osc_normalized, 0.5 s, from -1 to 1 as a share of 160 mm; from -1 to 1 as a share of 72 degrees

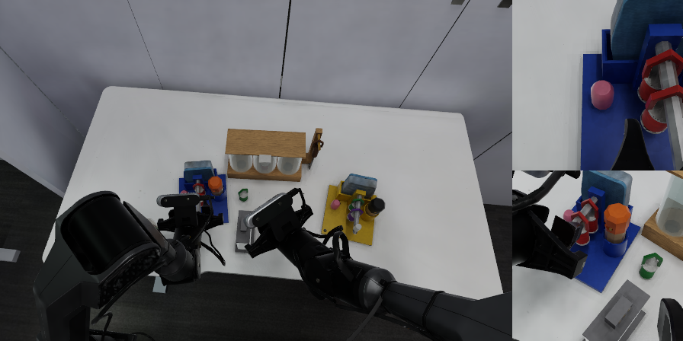R 278 29 223, 56 50 -66, 66 -75 -2, 12. L 320 197 117, 74 14 -65, 18 -98 0, 43. Camera 83 24 858, 42 4 -91, 9 -100 0

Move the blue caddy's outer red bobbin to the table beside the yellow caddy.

[0.004, 0.000, -0.004, 0.000, 0.000, 0.000, 0.90, -0.001, 0.002, -0.007, 0.002, -0.001, 0.001, 0.15]
